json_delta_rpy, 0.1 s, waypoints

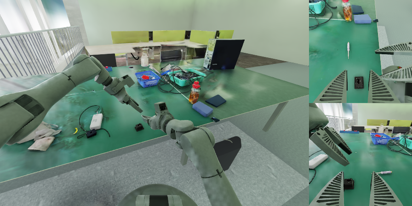R 463 53 150, 82 39 -42, 43 -90 0, 76. L 511 123 169, 25 -53 -81, -90 -43 0, 60. Base. Camera -117 25 608, 84 0 -54, 0 -100 1

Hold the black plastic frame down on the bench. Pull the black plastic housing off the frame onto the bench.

{"right": {"position": {"x": 9.9, "y": 20.0, "z": -30.0}, "rotation": {"roll": -0.2, "pitch": 1.0, "yaw": -0.8}, "grip": 0.58}, "left": {"position": {"x": 0.0, "y": 0.0, "z": -30.0}, "rotation": {"roll": -0.3, "pitch": 0.0, "yaw": 0.2}, "grip": 0.40}, "base": {"forward": -0.9, "left": -0.4, "turn_left": 0.0}}
